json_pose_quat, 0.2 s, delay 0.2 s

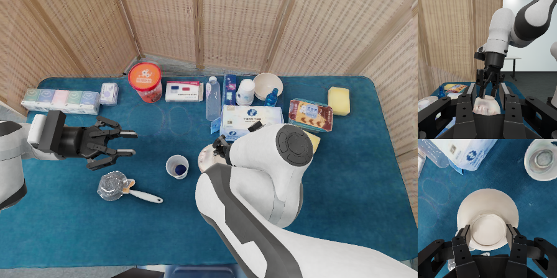R 446 -5 190, 15 30 -94, -65 -69 -33, 50. L 424 230 310, 11 -99 0, -99 -11 0, 34. Camera 249 16 858, 36 4 -93, 13 -99 1
{"right": {"position": [0.446, -0.005, 0.190], "rotation": [0.171, -0.918, 0.358, -0.017], "gripper": 0.050}, "left": {"position": [0.424, 0.230, 0.310], "rotation": [0.475, 0.525, -0.471, 0.526], "gripper": 0.034}}

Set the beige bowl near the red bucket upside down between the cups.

{"right": {"position": [0.456, 0.003, 0.127], "rotation": [0.008, -0.912, 0.411, 0.000], "gripper": 0.040}}
